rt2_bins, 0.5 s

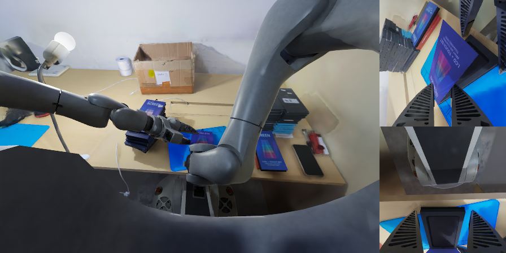R 91 -15 21, 47 -4 -88, 9 100 0, 119. L 209 13 69, 30 -67 -68, -58 44 -68, 40. Base. Head 0 47. Camera -233 26 623, 68 0 -74, 1 -100 0

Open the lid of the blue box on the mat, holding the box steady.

0 130 127 127 128 128 127 0 128 128 128 128 128 128 169 128 128 128 128 128
